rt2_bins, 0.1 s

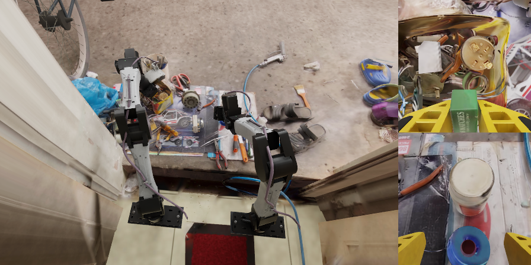R 476 -55 84, 72 7 -69, 7 -100 -3, 66. L 522 300 131, 34 -19 -92, -67 -74 -9, 18. Camera -132 33 924, 50 3 -87, 9 -100 2

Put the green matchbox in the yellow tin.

0 128 128 127 128 128 127 73 127 128 125 128 129 128 255
